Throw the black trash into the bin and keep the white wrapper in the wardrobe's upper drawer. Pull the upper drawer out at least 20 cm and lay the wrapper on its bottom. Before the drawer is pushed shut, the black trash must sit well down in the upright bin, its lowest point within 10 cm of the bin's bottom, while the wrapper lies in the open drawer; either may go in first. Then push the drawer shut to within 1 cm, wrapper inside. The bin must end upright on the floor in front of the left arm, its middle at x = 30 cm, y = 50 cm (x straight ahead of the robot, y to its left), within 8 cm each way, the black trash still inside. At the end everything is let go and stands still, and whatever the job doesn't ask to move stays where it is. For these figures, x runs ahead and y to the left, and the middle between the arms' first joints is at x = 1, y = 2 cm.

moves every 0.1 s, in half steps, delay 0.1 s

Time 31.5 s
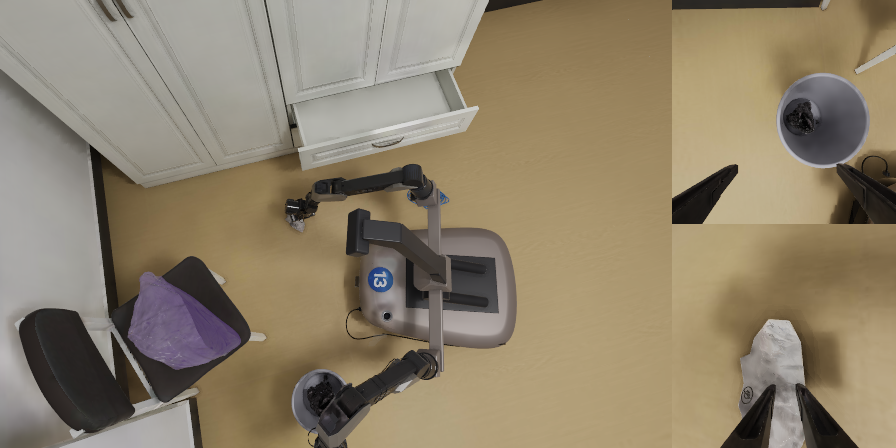C572 R454960409470595507589525538018 L502873183499600507480493598095

R502502500500500500495
R504502500500500500495
R502502500500500498495
R500500500500500500495
R502502500500500500495
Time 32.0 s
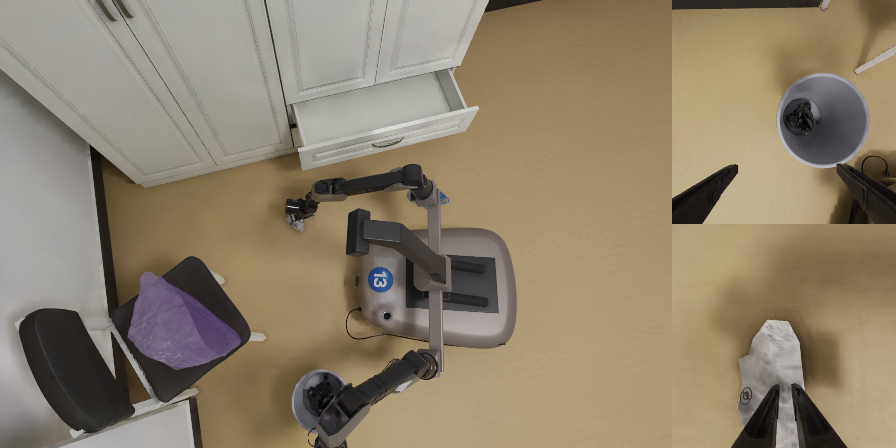C572 R454960409470595508589525538009 L502873183499600507480493598095

R502502500500500500495
R500500500500500500495
hold
hold
hold
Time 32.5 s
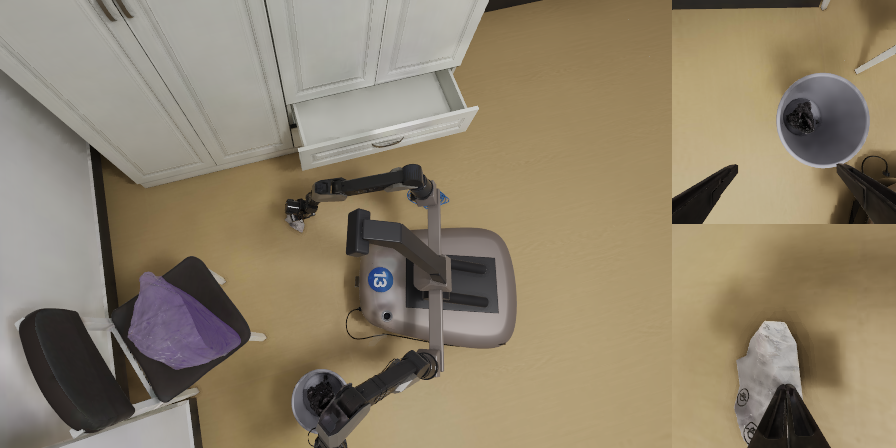C572 R454960409470595508589525538000 L502873183499600507480493598095

R498478500500492504500
R498458500503484508500
R493448490503480512500
R473440480501478518500
R465454452501474520500
R465472428503470520500
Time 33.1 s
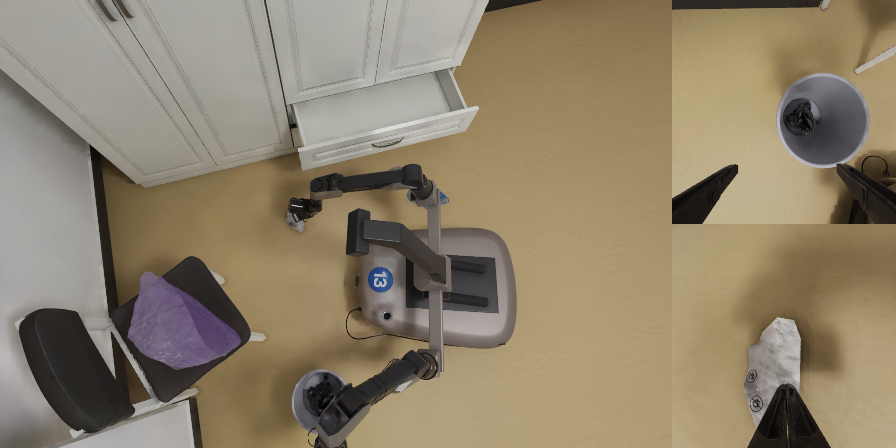C572 R455954406462592504579531553000 L502873183499600507480493598095

R468486410503468522500
R476494405501468520500
R485508431501476514500
R489518455501484510500
R489526479503492508500
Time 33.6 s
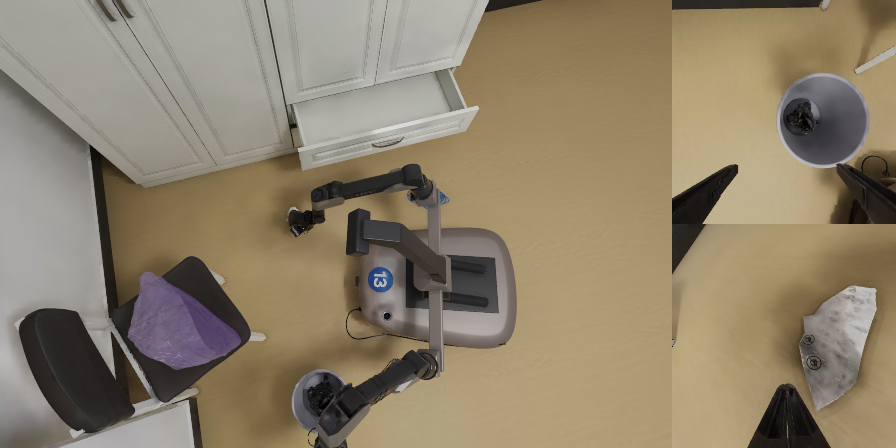C572 R451954388451587495561538570000 L502873183499600507480493598095

R490532497
R498532506502496502500
R505528510504496500500
R518518523512490497500
R524508534518484497500
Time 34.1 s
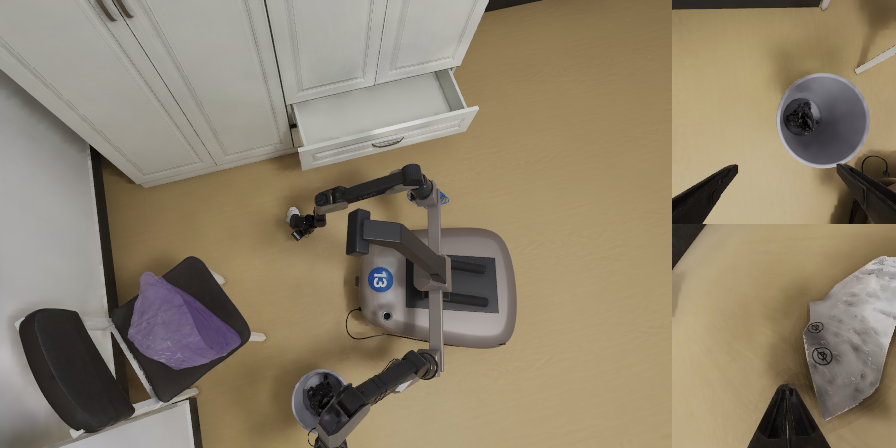C572 R452961387451587495556536575000 L502873183499600507480493598095

R533500542518486495500
R533494544516490497500
R533488544514490497500
R537490544514490495500
R537488544514492495500
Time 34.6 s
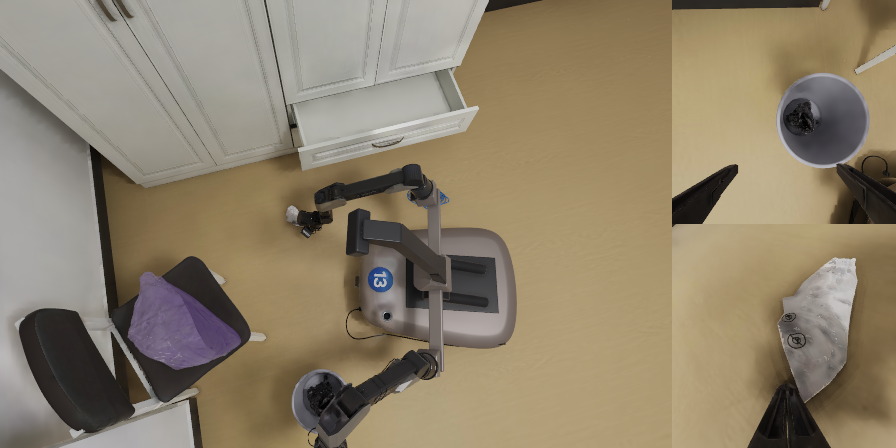C572 R464963395457591500548523585000 L502873183499600507480493598095

R535488544514492495500
R526484536512492497505
R516480531510494499505
R501458520510496501508
R489438513510496503508
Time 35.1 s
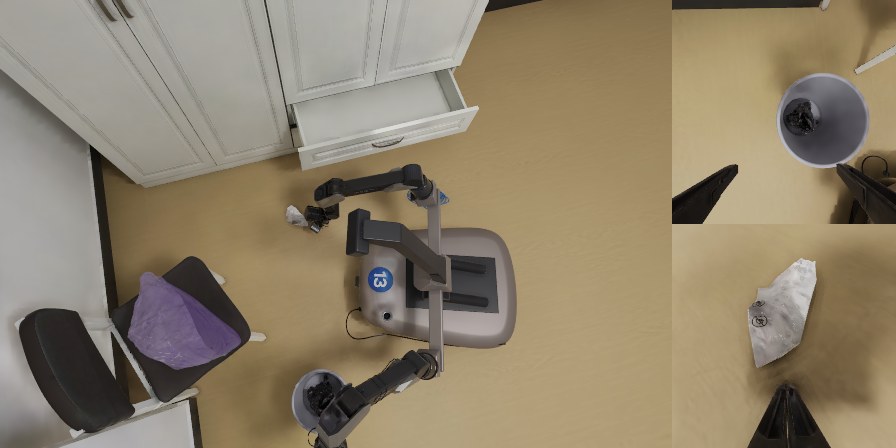C572 R474961402462593506543512589002 L502873183499600507480493598095

R469428512510494503516
R453426515510494505513
R439442522508494505534
R434458528508494503528
R428472535508496505540
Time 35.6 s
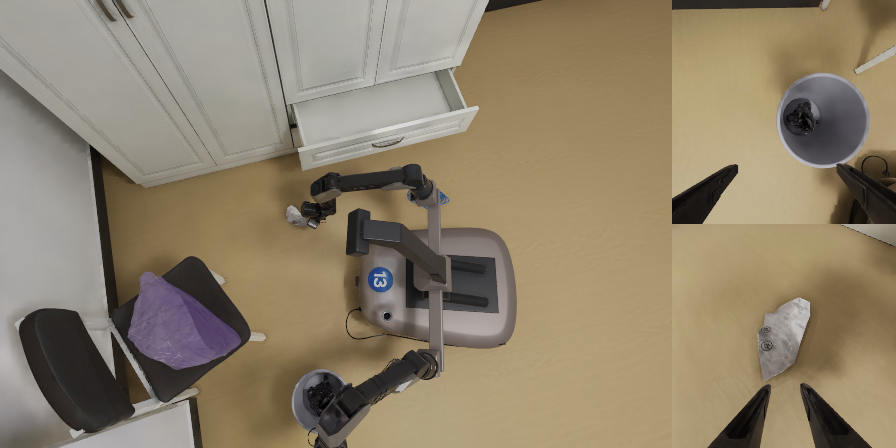C572 R468950405463592510537505593042 L502873183499600507480493598095

R428476539510496505526
R436480536510496505531
R444482532508498503519
R463488522504500504510
R479492513
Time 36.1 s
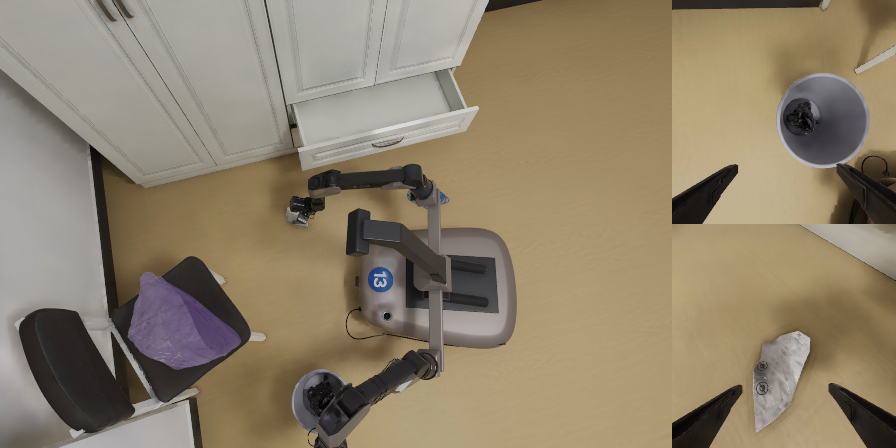C572 R456947411461591514535500594085 L502873183499600507480493598095

R491496509
R492496507
R490494507
R490492507
R492492505
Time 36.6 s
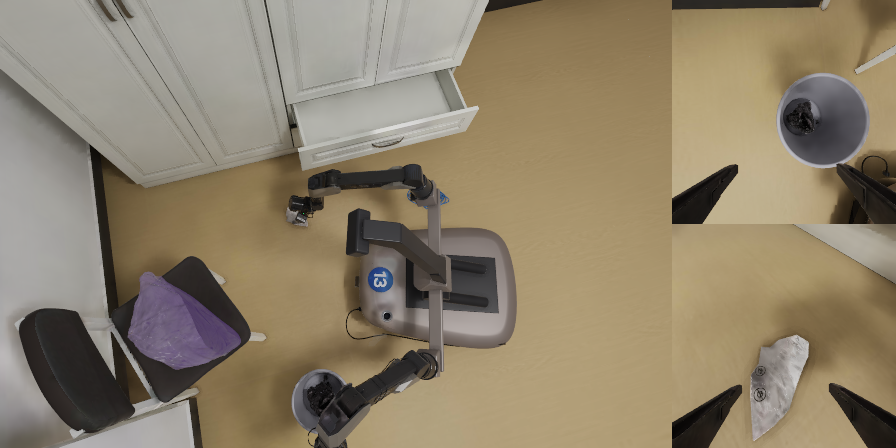C572 R456947412461591514535500594085 L502873183499600507480493598095

R494494502
R496496502
hold
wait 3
R491518491498514506500
R485536481495528510500
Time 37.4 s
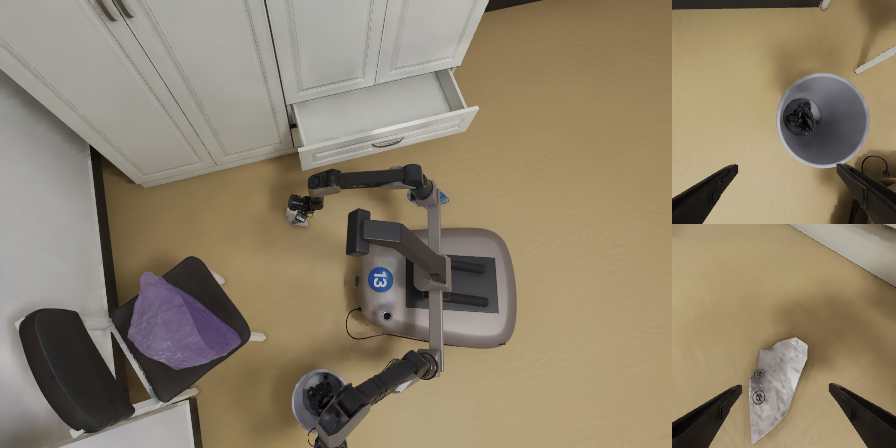C572 R454947413460590516539501592085 L502873183499600507480493598095

R490554475495526510500
R504566470496518504500
R513566479498510500500
R513560487
R514548495
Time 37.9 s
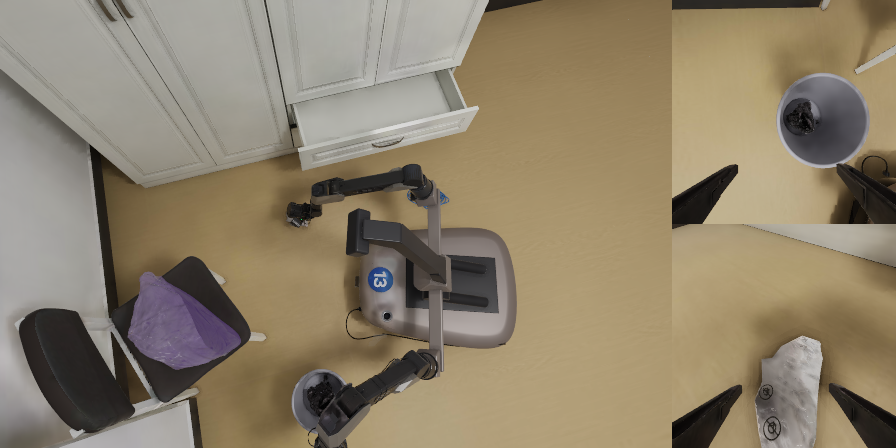C572 R451957410456588520552506585085 L502873183499600507480493598095

R512540497
R510526497500500498495
R508514497498500498495
R508508497498500498495
R504502498500500500495
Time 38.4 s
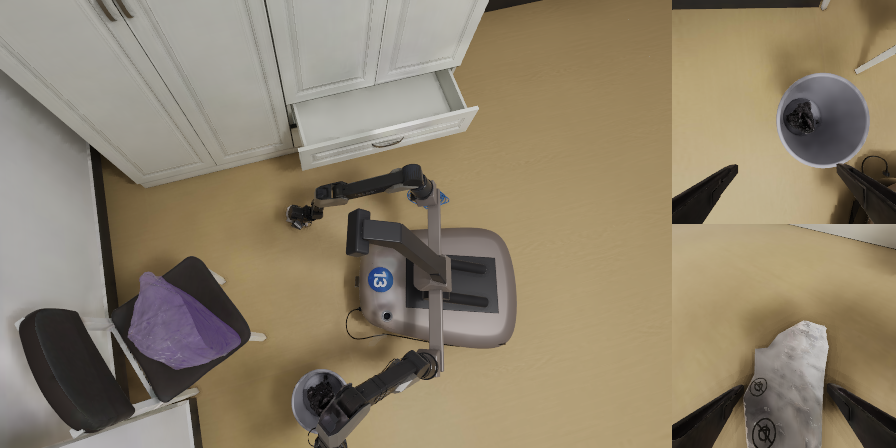C572 R452962409457588520552506585080 L502873183499600507480493598095

R502502496500500500495
R504502496500500498495
R502502498500500498495
R500502500500500500495
R500500500500500500495
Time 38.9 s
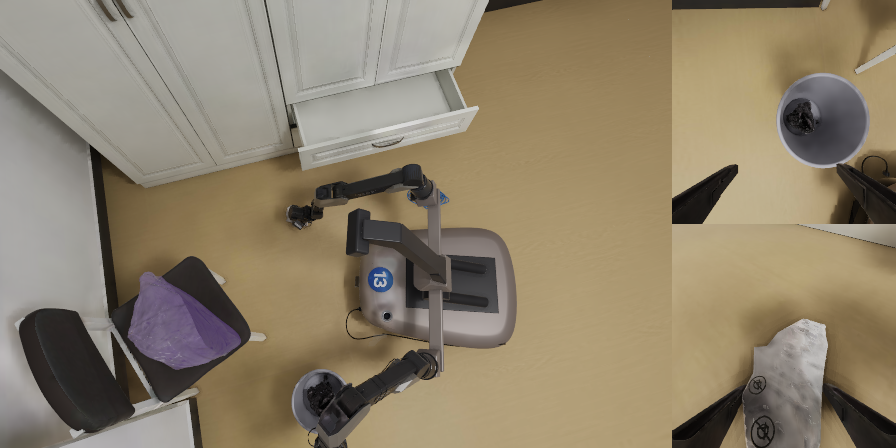C572 R452962409457588520552505585072 L502873183499600507480493598095

R502502500500500500495
R502502500500500500495
R500500500500500500495
R500500500500500500508
hold
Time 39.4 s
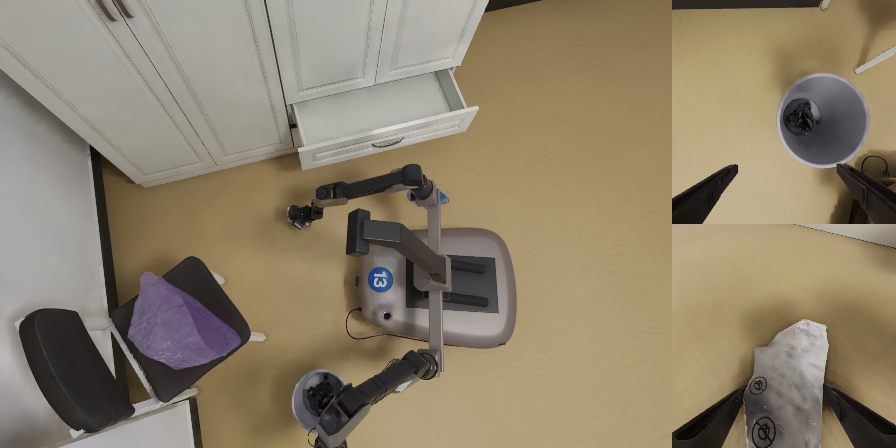C572 R452962409457588520552505585071 L502873183499600507480493598095

hold
hold
R500482500
R500464498
R498448500
R488436499498502502500
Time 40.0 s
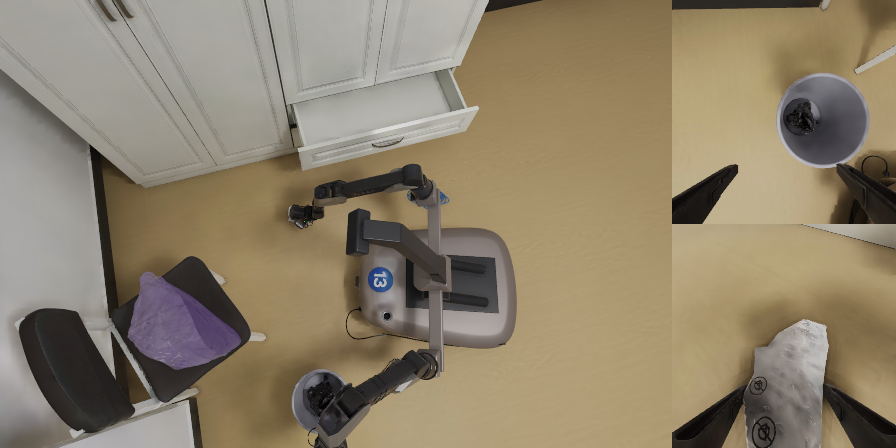C572 R455959410459589520552504585071 L502873183499600507480493598095

R494422500498506502500
R504410502498508502500
R516386505498512502500
R523366511498518502500
R525350512496520502500
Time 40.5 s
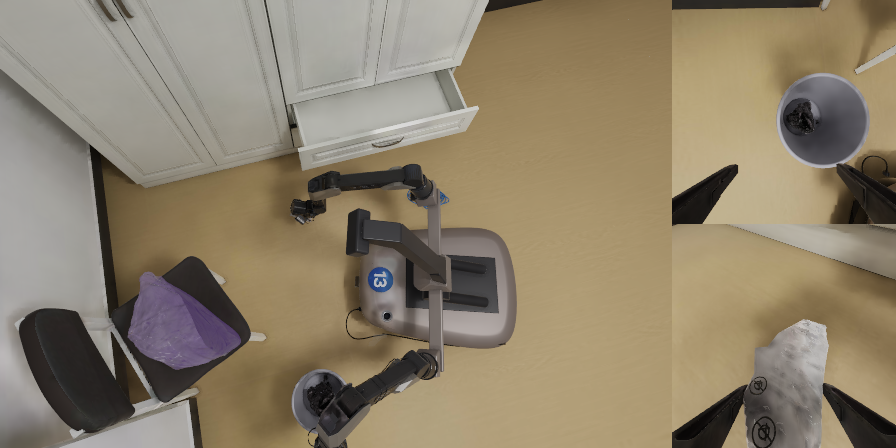C572 R461940411463590523560505580071 L502873183499600507480493598095

R525342510496518502500
R525340512498518502500
R527342512498520502500
R531344512496520502500
R533346512496518502500
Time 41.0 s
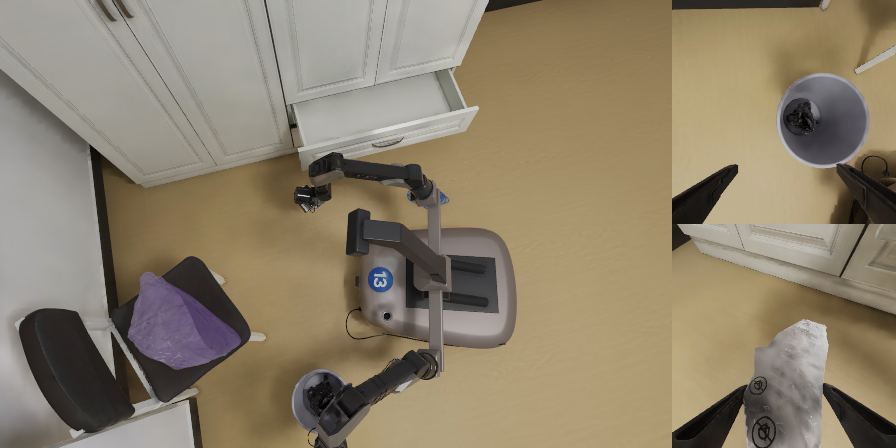C572 R471908414470592526574506567071 L502873183499600507480493598095

R533346512496518504500
R533346514496520504500
R535346514498520504500
R535346516498520504500
R535346518496520504500
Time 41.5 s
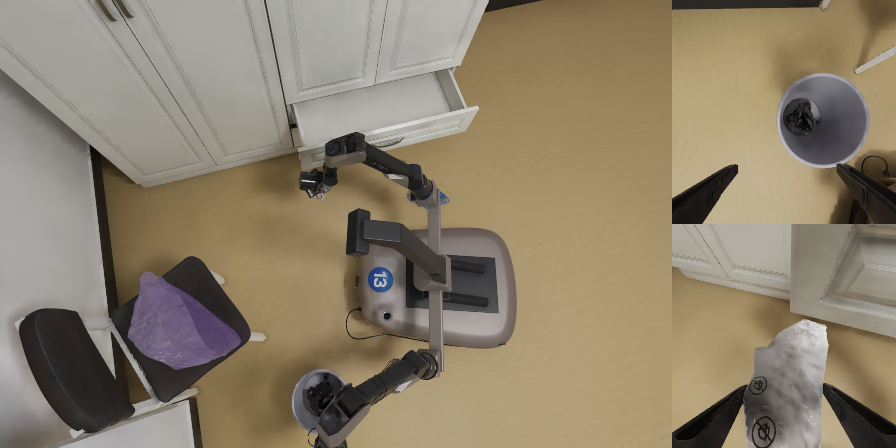C572 R482876417477593528585505553071 L502873183499600507480493598095

R536348522496520504500
R535360542496522506500
R538374560496524506500
R544400585498526504500
R543418601500528504500
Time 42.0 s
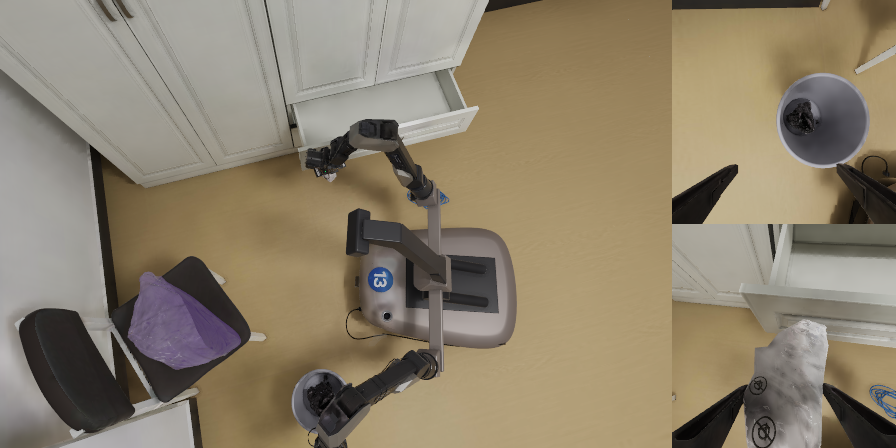C572 R493848427484595527593506537071 L502873183499600507480493598095

R544446619502528502500
R543464629502526500500
R545480635502528498500
R545490637502528496500
R549496637500528496500
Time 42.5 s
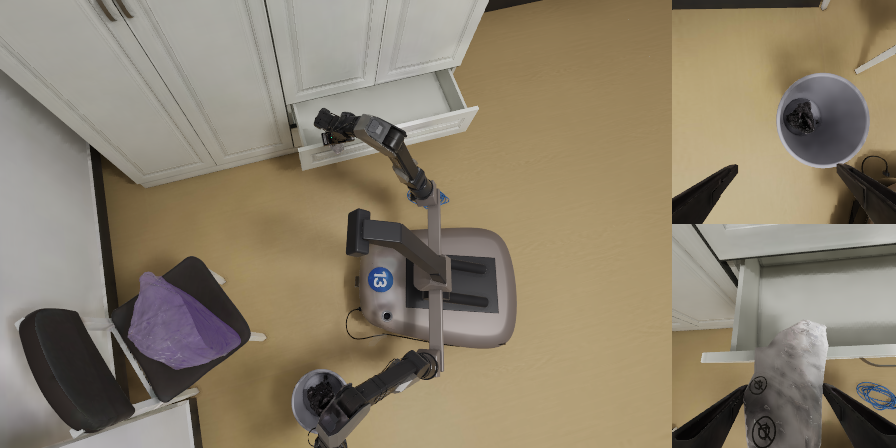C572 R502840453488596527598507520071 L502873183499600507480493598095

R549498635500526496500
R549498635500526494500
R549498633498526494500
R544500617496522496500
R541504602498520496500
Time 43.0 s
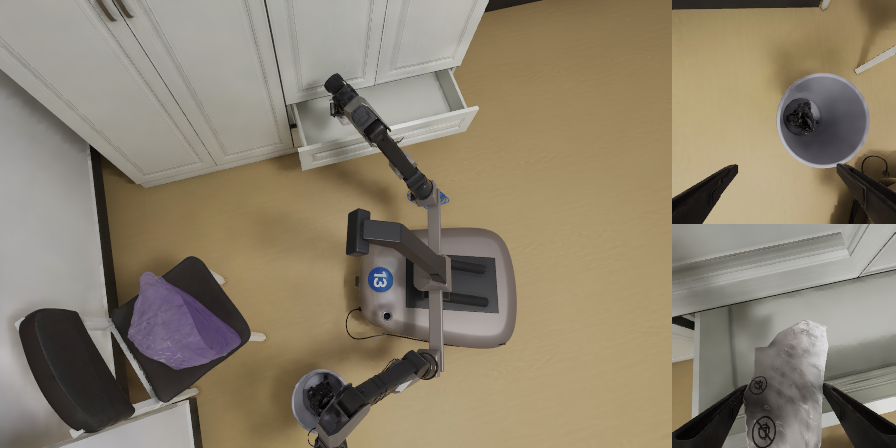C572 R511838482495596527600504503071 L502873183499600507480493598095

R529504570498514496500
R519504545498508498500
R509502521
R505500510
hold
